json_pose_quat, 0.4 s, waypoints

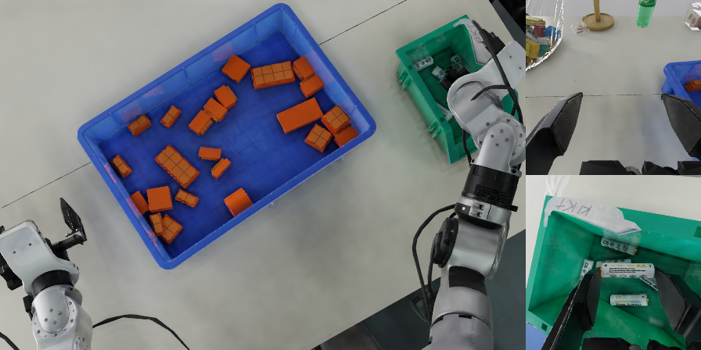R 337 -416 54, 38 -39 -84, -91 -34 -25, 50. L 410 220 117, 90 1 -43, 1 -100 1, 81. Camera 150 7 1017, 19 -9 -98, -43 -90 0
{"right": {"position": [0.337, -0.416, 0.054], "rotation": [0.043, 0.770, -0.573, 0.279], "gripper": 0.050}, "left": {"position": [0.410, 0.220, 0.117], "rotation": [0.002, -0.845, -0.008, -0.534], "gripper": 0.081}}

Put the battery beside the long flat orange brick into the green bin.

{"right": {"position": [0.332, -0.423, 0.038], "rotation": [0.053, 0.769, -0.575, 0.275], "gripper": 0.007}, "left": {"position": [0.410, 0.220, 0.116], "rotation": [0.001, -0.845, -0.008, -0.535], "gripper": 0.082}}
